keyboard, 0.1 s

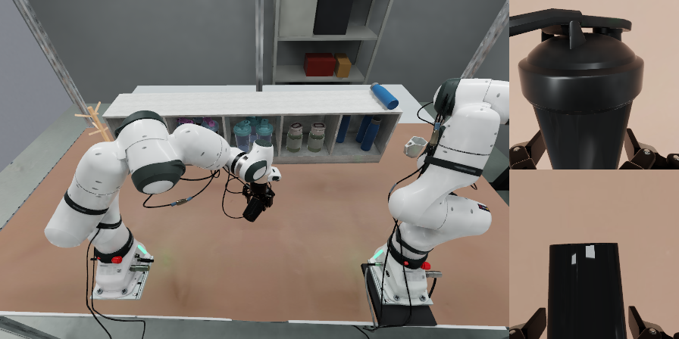R 901 935 781, 33 94 -10, 94 -34 -1, 89. L -1 934 698, -7 99 -12, 85 0 -52, 85. Camera 967, -1 70 71, 100 1 0

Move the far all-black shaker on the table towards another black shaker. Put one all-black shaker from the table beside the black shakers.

R> x40 L> x39
